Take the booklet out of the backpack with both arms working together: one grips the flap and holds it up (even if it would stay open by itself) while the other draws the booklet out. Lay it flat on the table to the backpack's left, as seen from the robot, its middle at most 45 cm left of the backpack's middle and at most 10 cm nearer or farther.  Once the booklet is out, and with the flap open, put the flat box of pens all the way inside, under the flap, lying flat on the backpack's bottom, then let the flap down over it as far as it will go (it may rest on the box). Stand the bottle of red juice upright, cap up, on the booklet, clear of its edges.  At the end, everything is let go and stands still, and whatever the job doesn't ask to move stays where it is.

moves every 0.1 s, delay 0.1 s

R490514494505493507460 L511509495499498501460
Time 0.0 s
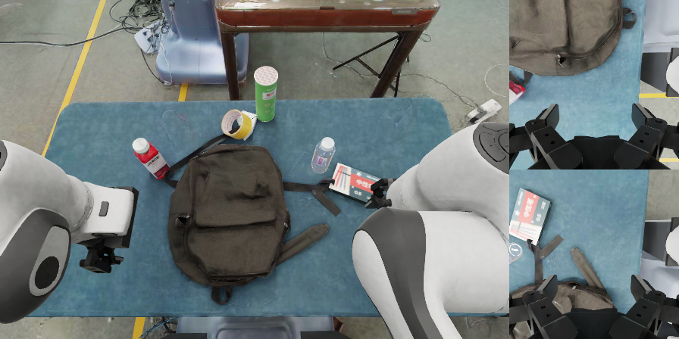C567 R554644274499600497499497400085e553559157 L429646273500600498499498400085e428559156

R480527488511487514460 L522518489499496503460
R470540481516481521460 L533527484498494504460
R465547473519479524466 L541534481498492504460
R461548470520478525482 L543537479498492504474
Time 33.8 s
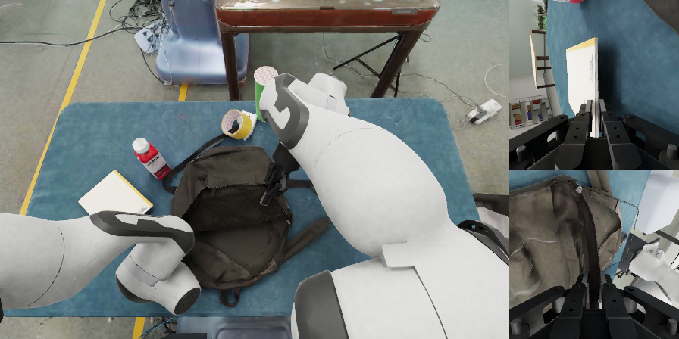C567 R501682301456567440511438422010e531571241 L403710292435547559534588468007e415565236

hold
hold
hold
L499498500
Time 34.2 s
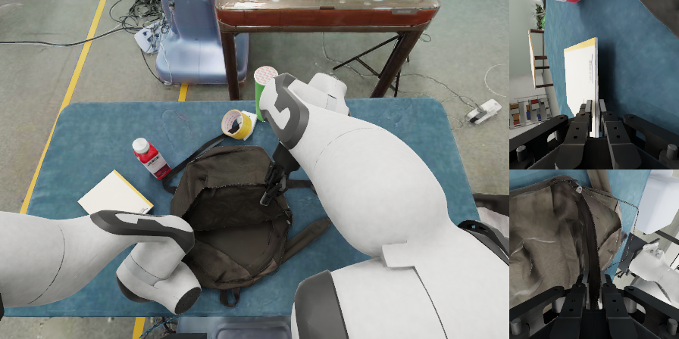C567 R501682301456567440511438422010e531571241 L403710292435548559535588468008e415566237

L499498500
L499498500
L500498500
L500498500
L500498500
L500498500
R499504495503502499490 L501498499501501500516
R497508490506505499490 L501498499501501500516
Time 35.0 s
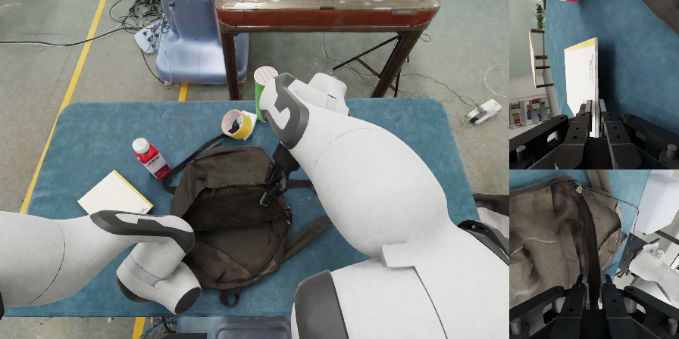C567 R501682301456567440511438422010e531571241 L403710292434547559535588468008e415566237

R497513486509506499490 L502498498501501500516
R496516483512508499490e497480470 L503498498501501500509
R496514484508506500516e493486477 L507497494
R497510487504503501516 L511496490
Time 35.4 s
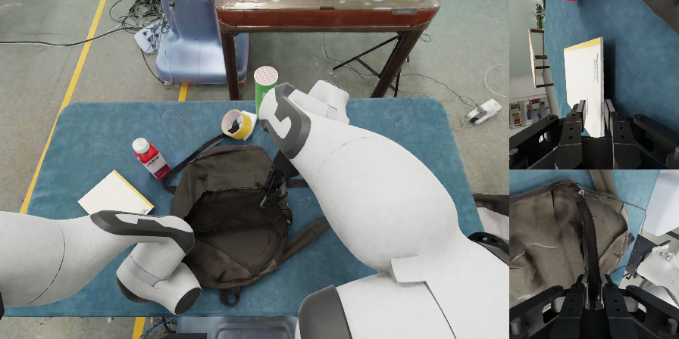C567 R501685300455572447507444418010e532568238 L403710292434548559535588467023e415566237

R498508490501501502516 L516495487
R498509495500500502507 L519494485
R498510500500501502514 L517485486
R498511502500501502514 L515476488
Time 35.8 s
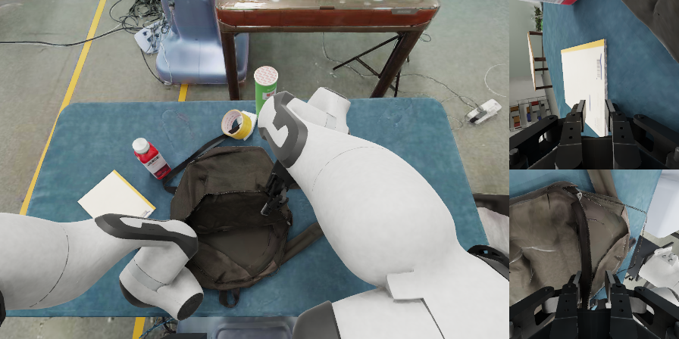C567 R501686297456573448506444417026e530567235 L406711289435548559534588466024e416566236

R498512504500501502514 L519466499501499498500
R498513507e486512510 L524456510500499497500
R505502514e490511510 L531451521498500496500
R511490522 L535448530498501495500
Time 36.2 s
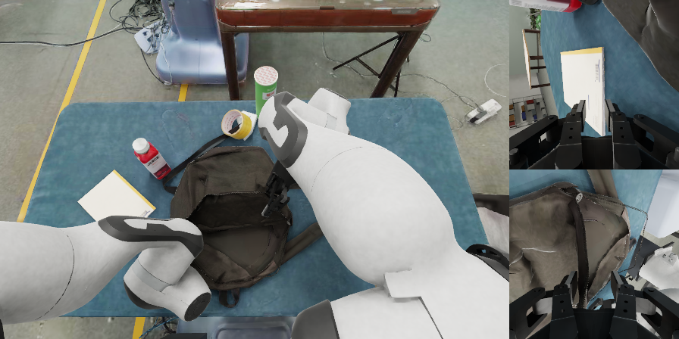C567 R502687297455573448506444417040e530567235 L412707289436551557537586464024e421562231

R516479528 L532456520497503496516
R518473531 L529466507497505496516
R535488512505492500510 L525476493497506497516
R551505492510484499510 L524482485496506497500
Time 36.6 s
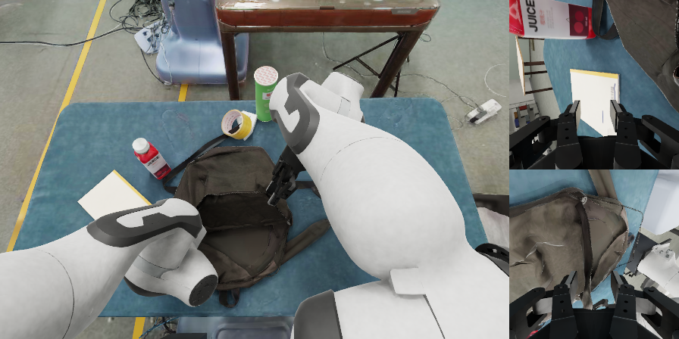C567 R507679304454573449507445417040e531568236 L420697295440557556539582459038e430555217

R562517477513479498510 L523484480496506498500
R564520471516477499500 L523482480496506498500
R564516477517477500500 L524480481497507499500
R563510486518477501500 L525479482498508499500
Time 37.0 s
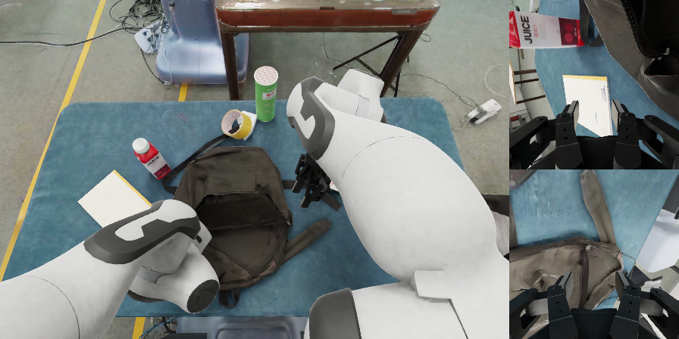C567 R527683302468580449523455414050e534566235 L426695292445563555540578451040e435553209

R563505501518476501500 L526479482498508499500
R565503513519476501500 L526480482498508498500
R566503521519476500500 L526480482498507498500
R568504525518476499500 L525480483498507498500
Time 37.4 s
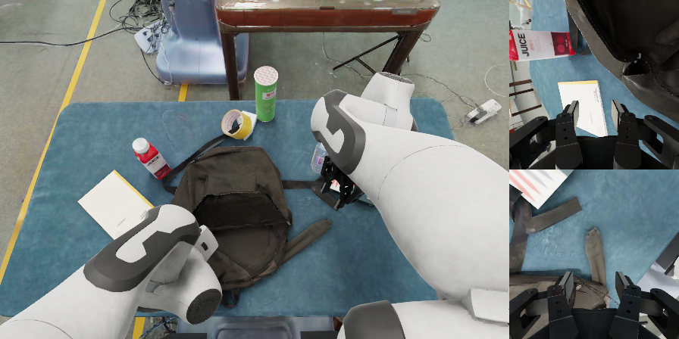C567 R548684303480589458544470416050e539563231 L432693288451567556537574444040e441553199

R564508528518475499500 L525481484498507498500
R560512532517475499500 L525481485498508497500
R552521538517475498500 L525483487498508497500
R546530543516475497500 L526484488498508497500
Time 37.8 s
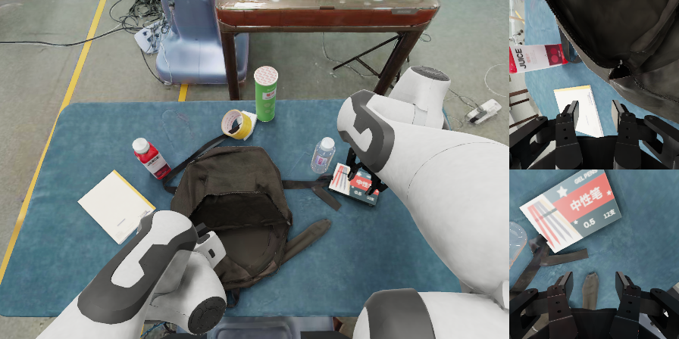C567 R568684313489595472564485425050e542563233 L439690284456571555534570437040e445553189

R536544550516474496500 L527485489498507496500
R527554557516475496500 L528486490498507496500
R520558557514477496500e478546553 L526487491499507496500
R516557554512480496500e478549552 L525487492499506496500
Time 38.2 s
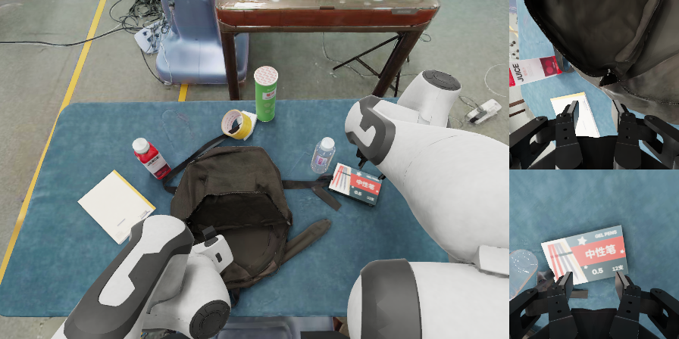C567 R579692326496599489581497442050e542567239 L445688282461575554531566431040e445554184

R514547544509484496500 L521488492500505496500
R511538536507488496500 L518489493500504496500
R507525525505493498500 L513490494502503496500
R504515516504496500500e492518514 L510490495502502497500
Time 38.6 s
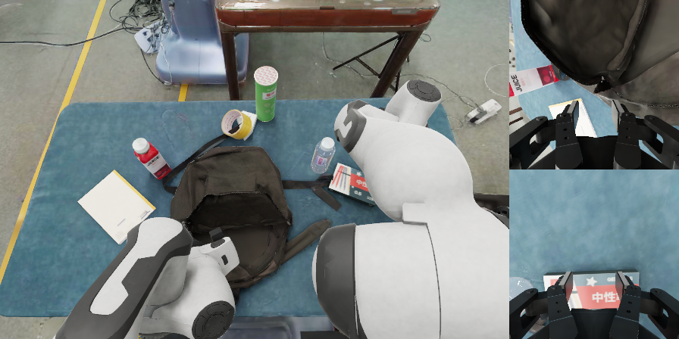C567 R582704337501600497590498456050e538577249 L449688281464577553528563428040e445554182

R503508510503498501500e493512509 L508490496503501497500
R503506507 L508490496503501497500
R503506505 L508490497503501497500
R501507504 L508490497503501497500
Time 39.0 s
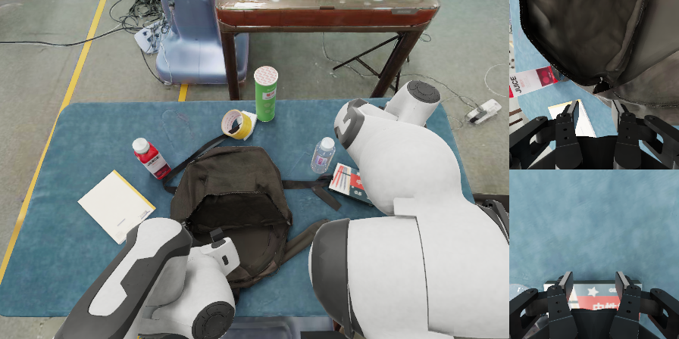C567 R582705339499600499591500458050e537579251 L450688281464577553528563427040e444554181

R501507503 L506490498503501498500
R501506503 L503491499503501499500
R501504502 L500493500
R501502501 L499496500
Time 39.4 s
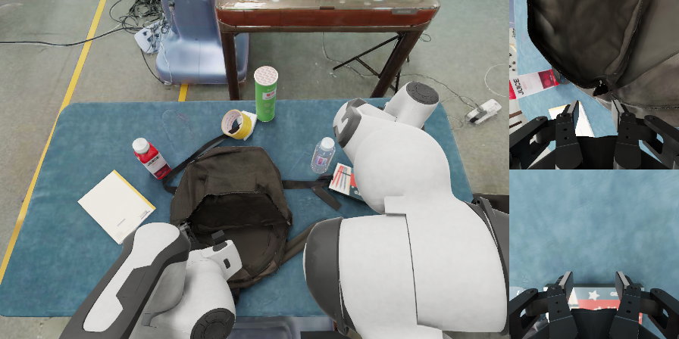C567 R582707340500600500591500458050e536580252 L452686280467577555529564428040e444554177

hold
R501498500
R500498499 L501503500
R500498499 L501503500
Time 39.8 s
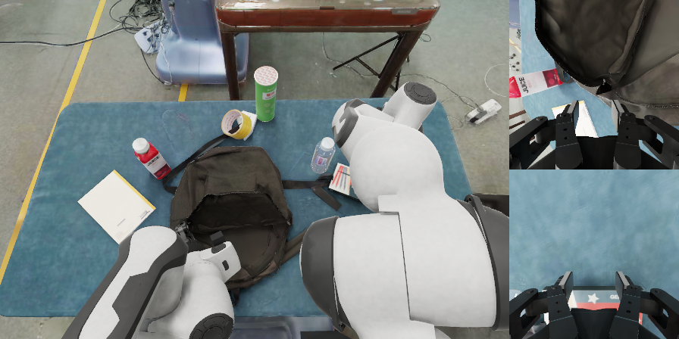C567 R583708341501600500591499458050e535581253 L451684280466576556528565429040e445555174

R499499499 L501503500
R499499499 L501503500
R499499499 L501503500
R499499499 L501503500
R499499499 L501503500
R499499499 L501503501
R499499499 L501503501
R499499499 L501502501
R499499499 L501500502
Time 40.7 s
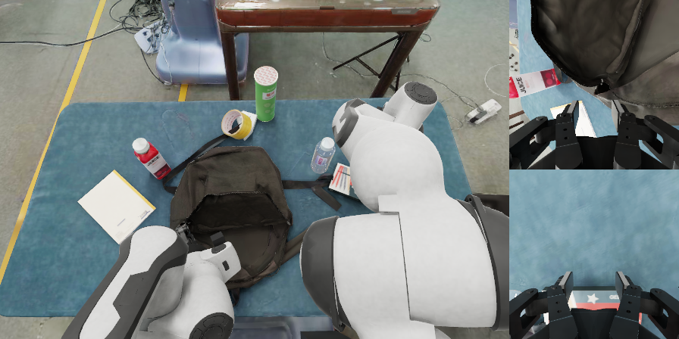C567 R583707341501600500591499458050e535581253 L451685279467576555529564429040e445555175

R499499499 L501499503
R499499499 L501498504
R499499499 L501498504
R498499499 L500499503
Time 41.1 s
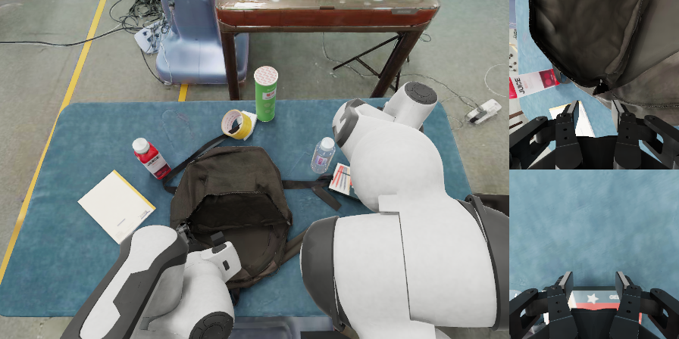C567 R583707341501600500591499458050e535581253 L452685280467577555529564428040e444555176

R498499499
R498500499
R499500498
R500500498
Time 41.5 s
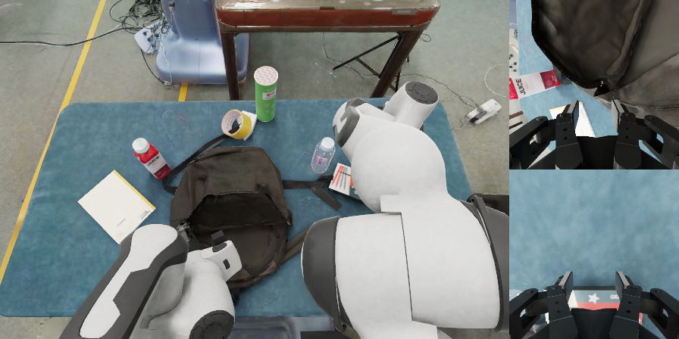C567 R583707341500600500591500458050e536581253 L452685280467577555529564429040e444555176

hold
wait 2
R500505500
R500510500
R500515500
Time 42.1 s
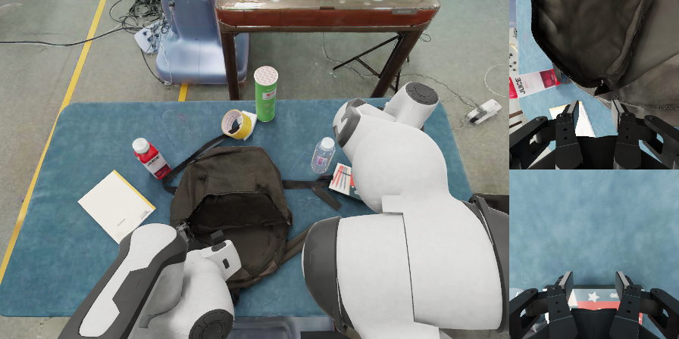C567 R582707340500600500591500458050e536581253 L452685280467577555529564429040e445555176

R502518501e487517510
R503520502e484521512
R506523503499500497500
R503519496498500495500
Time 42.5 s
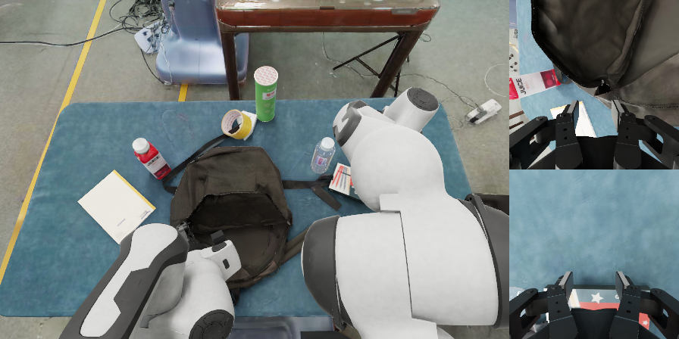C567 R581710339496600501591504458050e535582253 L451685280467577555528564428040e445555176

R499514491498500495500
R496509487499500495500
R495505483500500496500e476502494
R493504478500500497500e477499491
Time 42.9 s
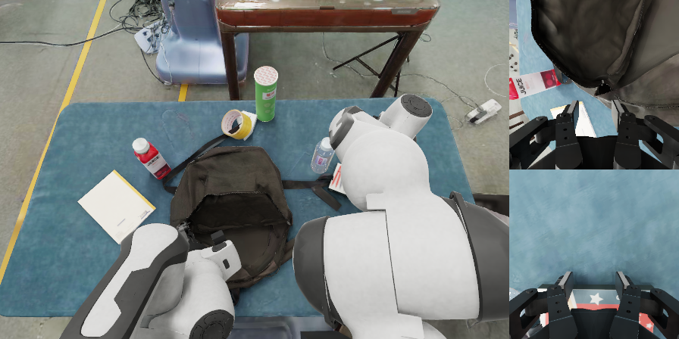C567 R580714337497600500590502457050e533583254 L452685280467577555528564428040e445555176

R491504473499499497500
R489504471498499497500
R488504469
R487505467
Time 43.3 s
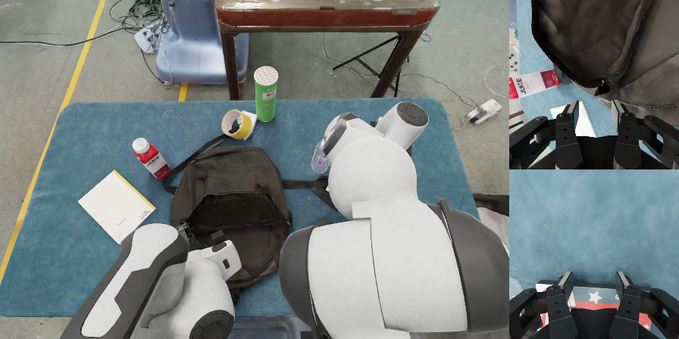C567 R578713333499600501591501458050e529581251 L452685280467576555529564429040e445555176

R487505466
R486505466
R486505465
R486506465
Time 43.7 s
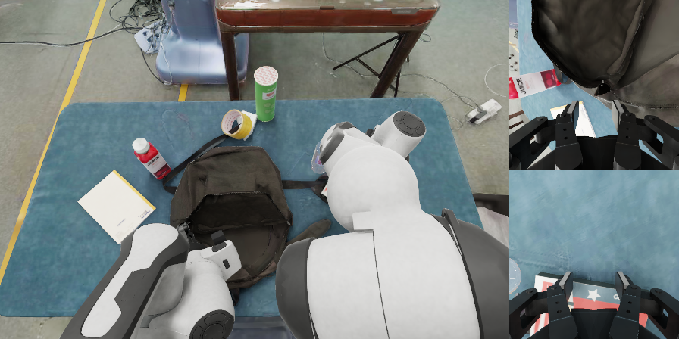C567 R575713326500600502591501458050e528578247 L452685280467576555529564429040e445555176

R486506465
R486506466
R500500500500500500500
R500500500
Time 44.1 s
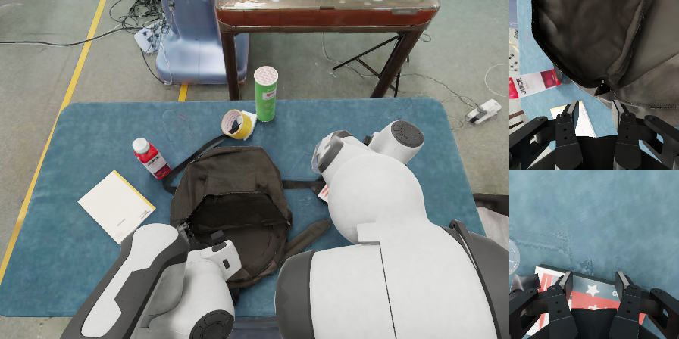C567 R573713321499600502591502458050e528575244 L452685280467576555529564429040e445555176

R501500503
R501500503
R501500503
R503498505
R504496507
R504495508
R506495510499502500500
R507495513499503500500
R509496515498505499500
R509497515498505499500
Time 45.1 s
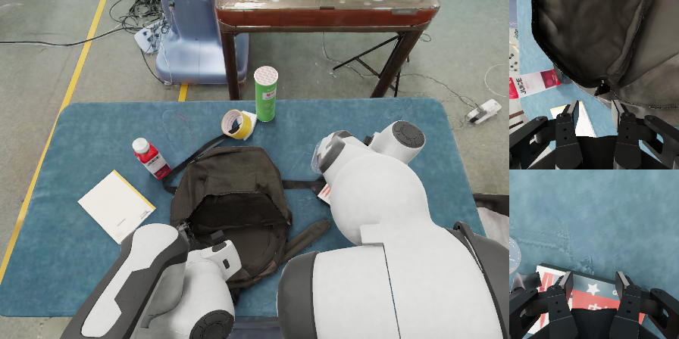C567 R573712321498600502590502457050e528574244 L452685280467576555529564429040e445555176

R510498515498506498500
R511500515497506497500
R512502515496507497500
R513503514496506496500
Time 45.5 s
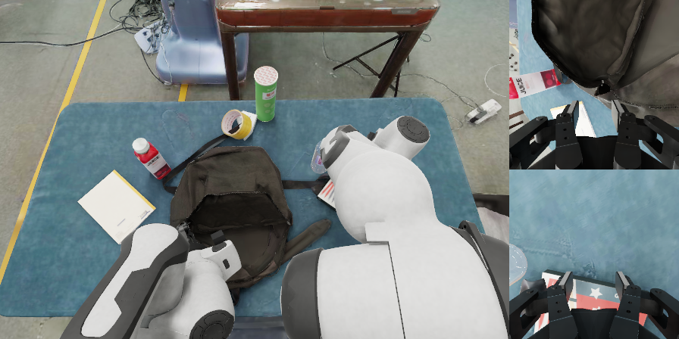C567 R573711324496600503588504453050e529575244 L452685280467576555529564429040e445555176

R513507512496504496500
R512511510497503495500
R510513508497502495500
R509514508497502496500
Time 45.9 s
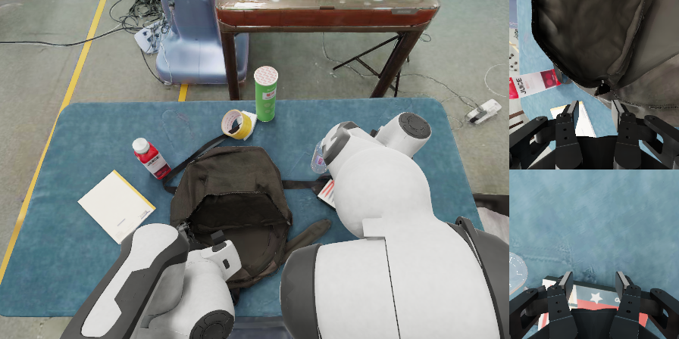C567 R574711325497600502587504451050e529576245 L452685280467576555529564429040e445555176

R507515509498502496500
R507515510498502497500
R507512511499502497500
R507510512499502497500
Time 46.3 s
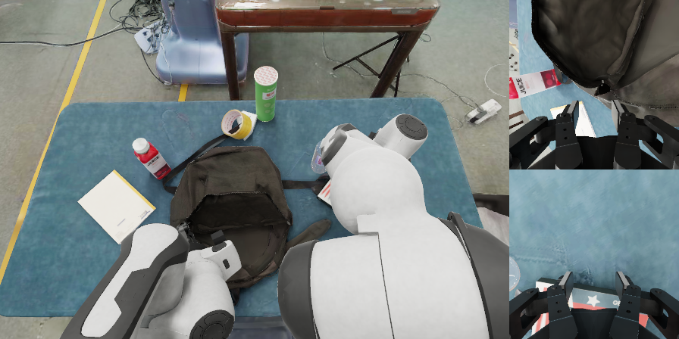C567 R575713324497600500587502451050e528577247 L452685280467576555529564429040e445555176

R505508509499502497500
R504508506499502497500
R503508503499502497500
R502508503499502497500
R501508500499502497500
R500508497499502497500
R499508494499502497500
R498508494499502497500
R497508491499502496500
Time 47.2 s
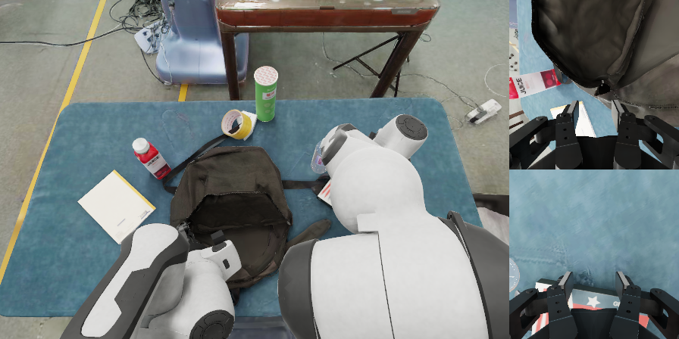C567 R575714324497600500587503450050e528577247 L452685280467576555529564429040e445555176

R496508489499502497500
R495508486498502497500
R495508485498502498500
R495507483498501498500
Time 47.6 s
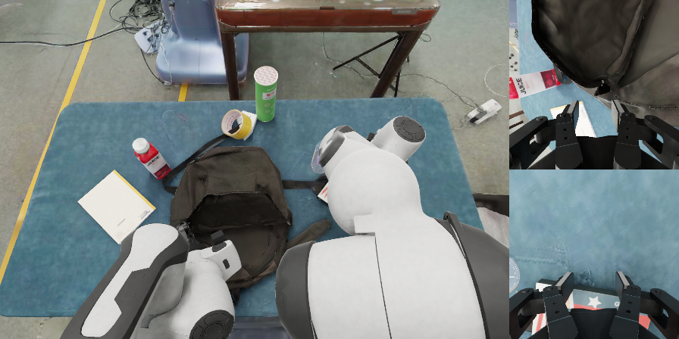C567 R574714324498600501587502450050e528577246 L452685280467576555529564429040e445555176

R495506482498501498500
R495505482498501498500
R496504485
R496502486
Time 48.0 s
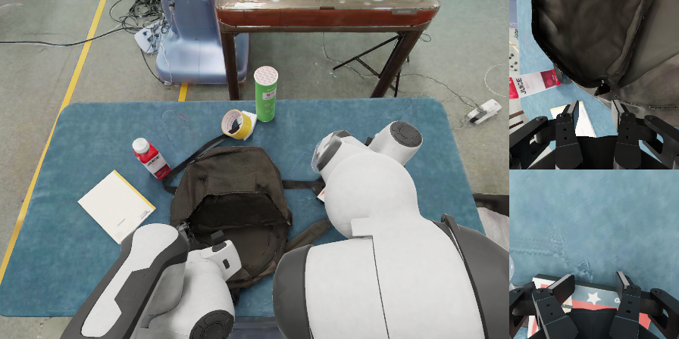C567 R573715321499600500587501450050e527577246 L452685280467576555529564429040e445555176

R496502486
R495502485
R496501486
R495501486
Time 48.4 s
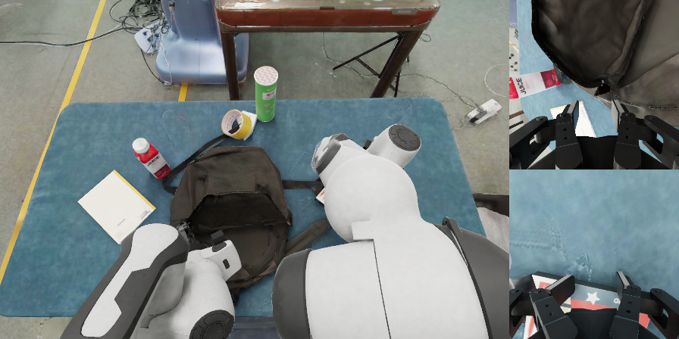C567 R572715319499600500587501451050e527576245 L452685280467576555529564429040e445555176

R495501486
R495501485
R496501487
R496501487
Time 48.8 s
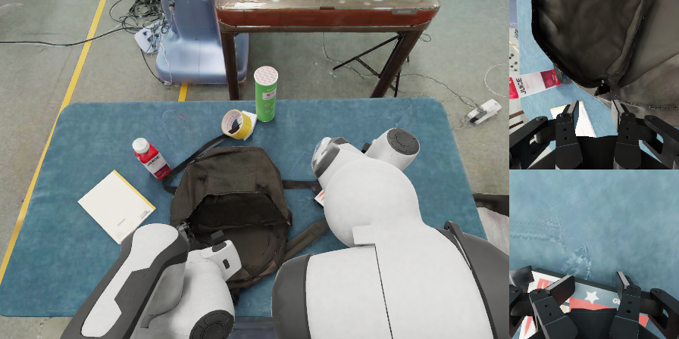C567 R571716317499600500587501451050e527575243 L452685280467576555529564429040e445555176

R496501486
R495501485
R496501487
R496501487
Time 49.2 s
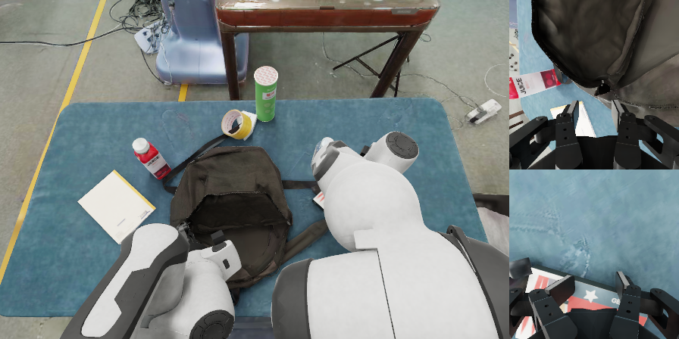C567 R570716314499600500587501451050e527574242 L452685280467576555529564429040e445555176

R496500487
R495500486
R496500488
R496500488
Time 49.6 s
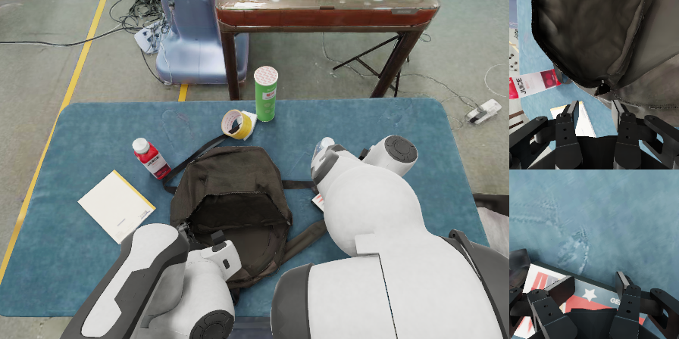C567 R569716312499600500587501451050e526573241 L452685280467576555529564429040e445555176

R496500488
R495500487
R496500488
R497500491
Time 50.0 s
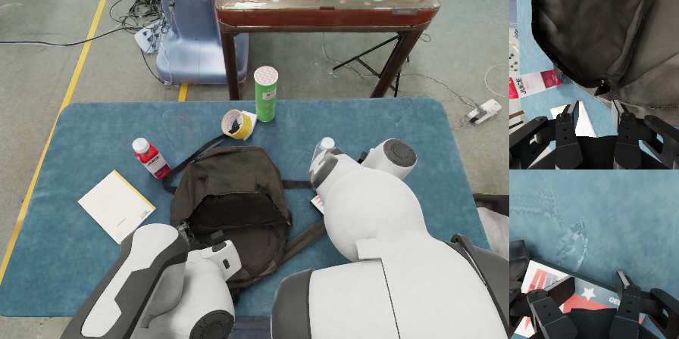C567 R568716310499600500587501451050e526572240 L452685280467576555529564429040e445555176

R498500493
R499499495
R500499496
R500499496
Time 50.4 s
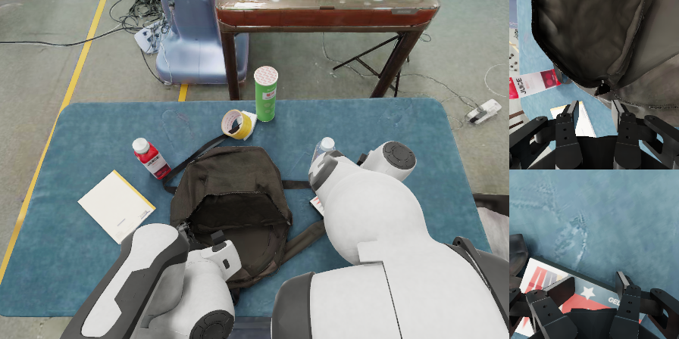C567 R568716309499600500587501451050e526571239 L452685280467576555529564429040e445555176

R500500497
hold
hold
hold
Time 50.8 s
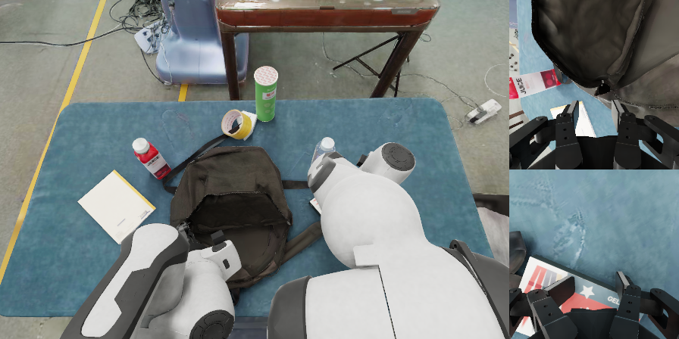C567 R568716308500600500587500450050e525571238 L452685280467576555529564429040e445555176

hold
hold
R501493502500501500460
R502485503500501500460
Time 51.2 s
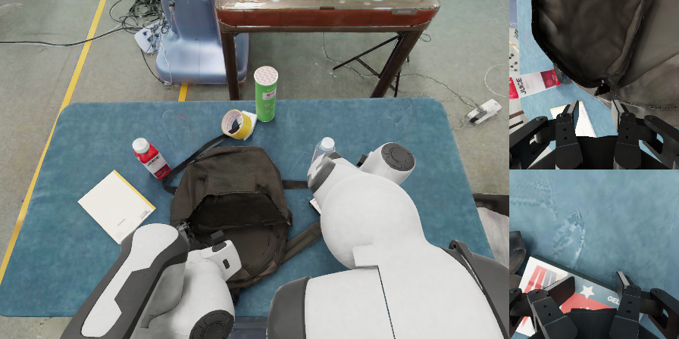C567 R568715308500600500586500450050e525571238 L452685280467576555529564429040e445555176

R502479506501500501460
R500476509501499503466
R497480516504499508481
R495484523507499513490
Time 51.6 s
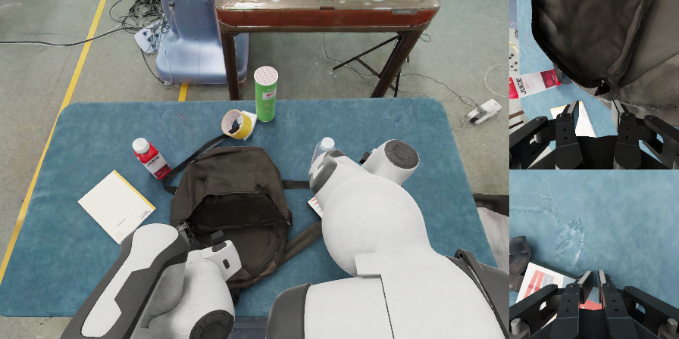C567 R568712309500600501586500448006e526570236 L452685280467576555529564429040e445555176

R495488530509498517500
R496490537511497520500
R498491542512497520500
R499490544513497520499
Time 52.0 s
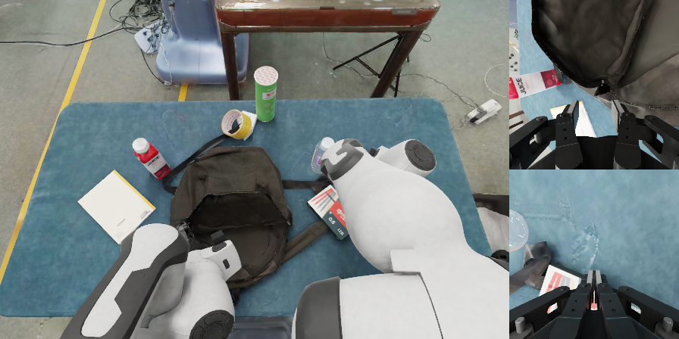C567 R566710313486599508584516448001e532568237 L452685280467576555529564429040e445555176

R499498536510497514499
R500506526507497508499
R500514518504497504499e494518520
R500520515502497501499e486522522
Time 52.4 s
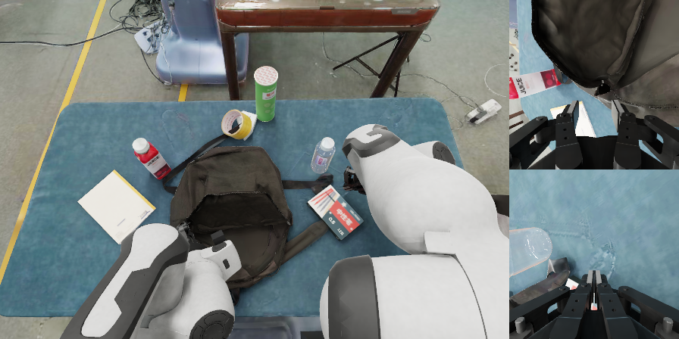C567 R565710320472594516580533450001e537569241 L452685280467576555529564429040e445555176

R502519514501497500499
R505514514500497498499
R503508509501496498499
R500504504501497499499
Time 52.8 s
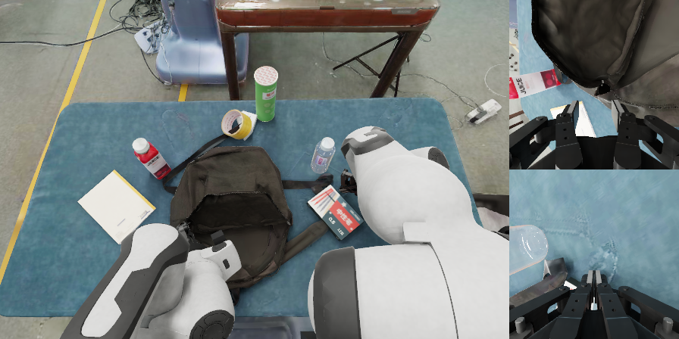C567 R564714319470594516579534449001e535571243 L452685280467576555529564429040e445555176

R497501499502497499499
R496501493502497499499
R495500488502497499499
R493499485502497499499
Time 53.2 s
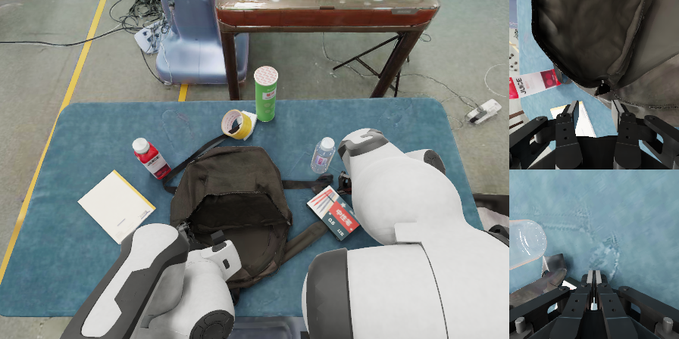C567 R562715318471594517580533450001e534572243 L452685280467576555529564429040e445555176

R491499481501497500499e497492489
R490499480501497500499
R490499482500497501499
R493499487501497501499
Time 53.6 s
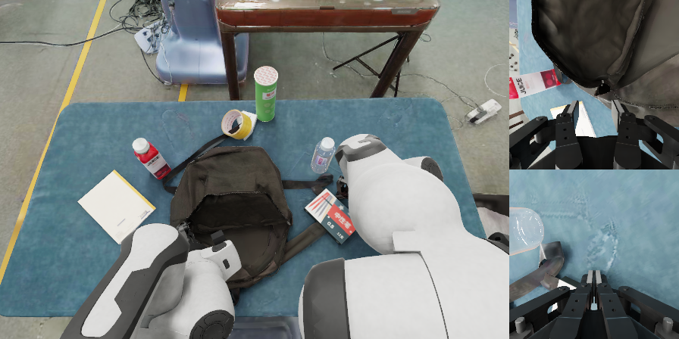C567 R561715314472594517580533450001e533570241 L452685280467576555529564429040e445555176

R494499489501497501499
R494499490501497501499
R494499489501497500499
R493499489501497500499
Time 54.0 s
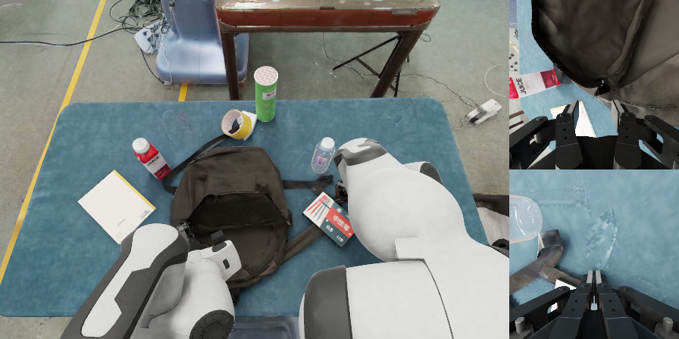C567 R559715311471594517580533450001e533569239 L452685280467576555529564429040e445555176

R494499490501497500499
R495499493501497500499
R497499495501497501499
R498499497501497501499
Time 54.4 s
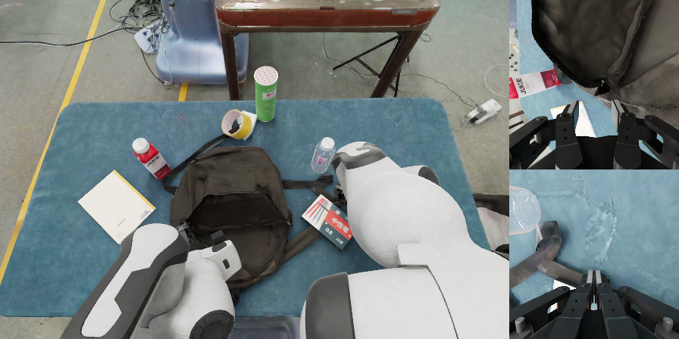C567 R558715309472594517580533450001e533568238 L452685280467576555529564429040e445555176

R498498498501497500499
R498499498501497500499
R498499498501497500499
R499498499
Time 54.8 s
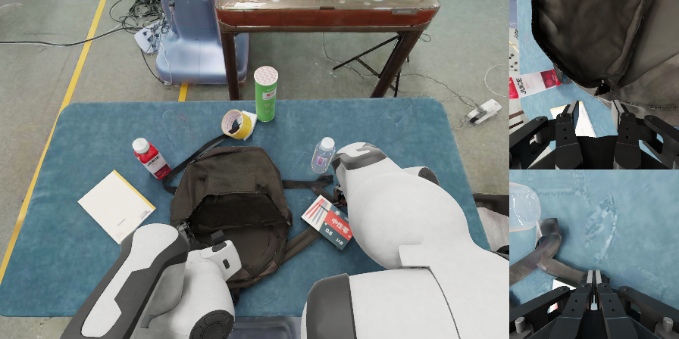C567 R558715309471594517581533451001e533568237 L452685280467576555529564429040e445555176

R499498500
R499498502
R500498503
R500498503
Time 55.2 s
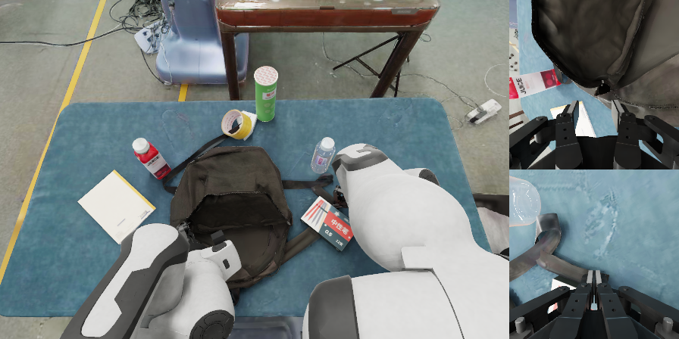C567 R558715308471594517581534452001e533567237 L452685280467576555529564429040e445555176

R500498504
R500498504
R500499504
R501499503
R501499503
R501499503
R501500503
R502500502
R502500502
R502501502
R502501501
R502501501
R502501500
R502501500
R503491501 L520503496496506499500
R504481503 L539506493492513498500
